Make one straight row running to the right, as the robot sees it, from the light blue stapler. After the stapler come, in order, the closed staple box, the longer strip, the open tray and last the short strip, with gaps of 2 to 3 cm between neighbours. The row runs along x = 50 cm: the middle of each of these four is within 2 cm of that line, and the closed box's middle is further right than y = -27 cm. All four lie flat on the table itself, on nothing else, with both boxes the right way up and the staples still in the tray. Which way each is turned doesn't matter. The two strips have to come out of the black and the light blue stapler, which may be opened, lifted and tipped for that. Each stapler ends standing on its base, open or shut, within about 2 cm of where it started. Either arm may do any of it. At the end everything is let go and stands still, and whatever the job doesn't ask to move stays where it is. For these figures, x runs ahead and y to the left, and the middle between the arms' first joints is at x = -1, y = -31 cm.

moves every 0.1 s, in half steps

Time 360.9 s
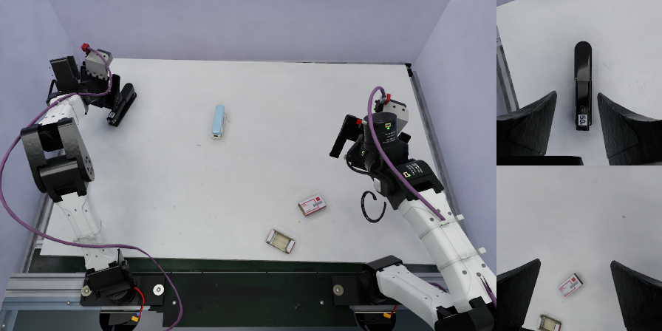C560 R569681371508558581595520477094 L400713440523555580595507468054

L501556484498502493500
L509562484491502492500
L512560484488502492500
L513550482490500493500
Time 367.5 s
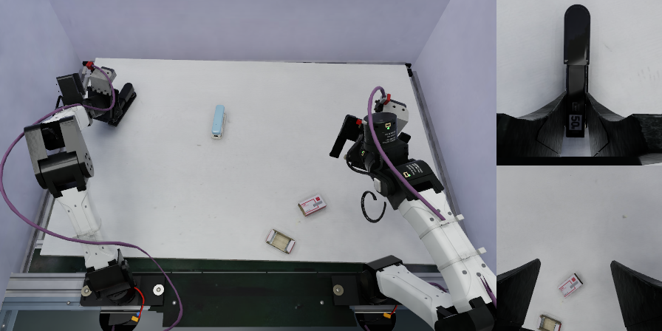C560 R569681371508558581595520477094 L400728437526559576595499468024

L501494501501500501477
L500494500501500501477
L500452506509500505490
L500412508516500506490
L506384505520498507490
L510356501522496509490
L529358483509492505490
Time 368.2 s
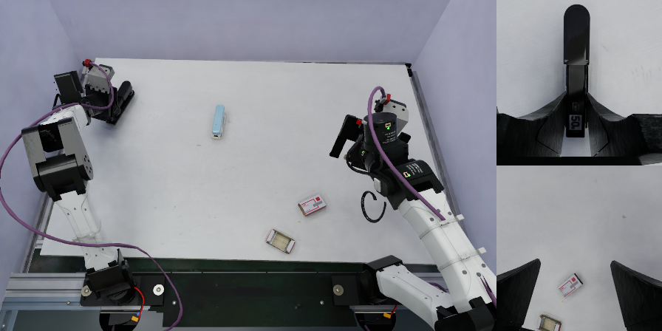C560 R569681371508558581595520477094 L400722435524559577595500470024

L542378465494486500490
L543416464489488498490
L548446449476484494490
L546464440468480493490
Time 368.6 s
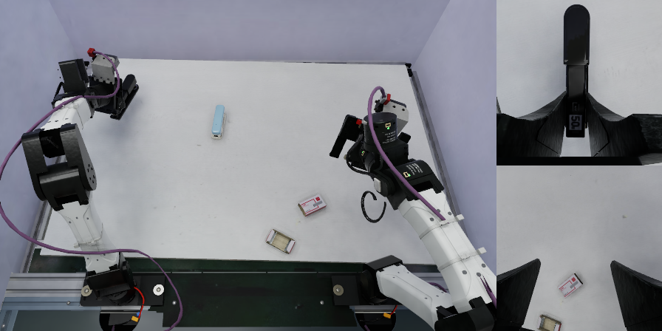C560 R569681371508558581595520477094 L409713430522565573597497474024

L535466446473482494490
L538448443476480494490
L541436443476478494490
L536434454481480497490
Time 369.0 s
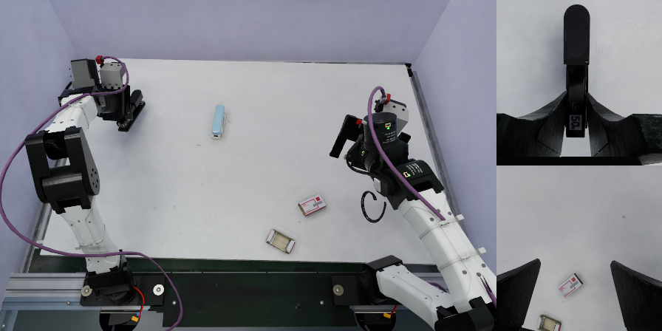C560 R569681371508558581595520477094 L415714420519577561598488485024

L540432450478480494490
L547430451476480494490
L536428463483482495490
L542426457483480495490
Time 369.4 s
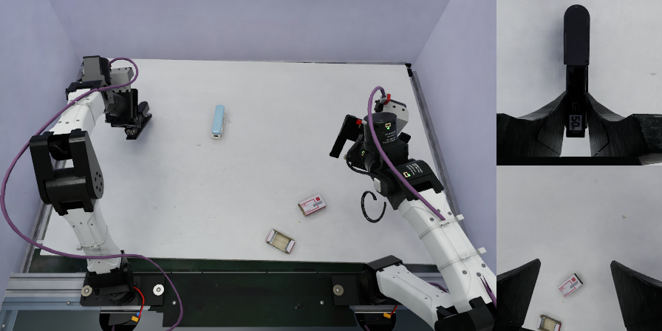C560 R569681371508558581595520477094 L423713412517586548598483495024

L545426447478478494490
L537430456483480495490
L541430451480480495490
L547432445477478493490
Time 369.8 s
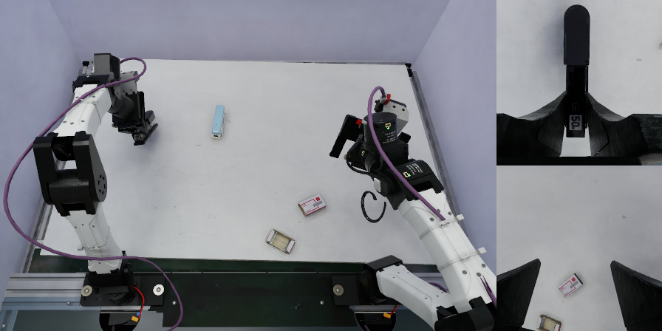C560 R569681371508558581595520477094 L429711404517592536598480506024

L541436451481482494490
L547436445477480493490
L549438439474478493490
L541438448478482494490
